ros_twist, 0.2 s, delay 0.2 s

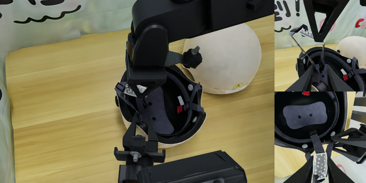R 280 4 240, -32 16 -93, -93 10 34, 25. L 226 11 196, 95 -26 -18, -26 -97 6, 25. Camera 120 45 726, 30 -6 -95, -21 -98 0

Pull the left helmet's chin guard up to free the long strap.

right_twist: {linear: {x: 0.001, y: -0.003, z: -0.001}, angular: {x: -0.01, y: -0.01, z: -0.03}}
right_gripper: {position: 0.020}
left_twist: {linear: {x: 0.009, y: -0.012, z: -0.005}, angular: {x: 0.07, y: 0.05, z: -0.01}}
left_gripper: {position: 0.026}
